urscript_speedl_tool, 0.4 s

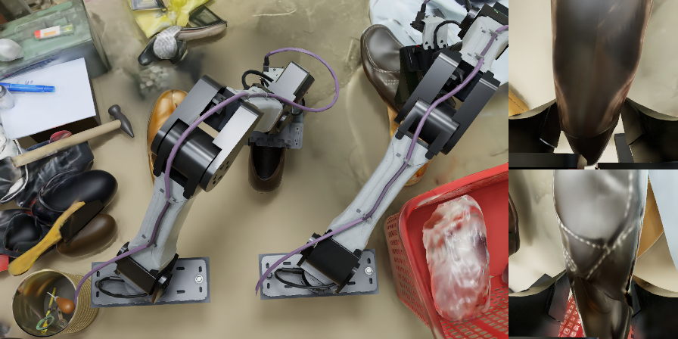R 324 1116 454, -44 89 11, 87 39 28, 68. L 32 1159 368, 3 97 25, 100 -1 -8, 77. Camera 1245, 0 97 26, 100 0 0

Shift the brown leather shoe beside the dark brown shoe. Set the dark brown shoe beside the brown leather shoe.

speedl(in_tool([0.006, -0.004, 0.001, 0.00, 0.00, -0.02]), a=5) # right
rq_move(173) # right
speedl(in_tool([0.000, 0.000, 0.000, 0.00, 0.00, 0.00]), a=5) # left
rq_move(150) # left
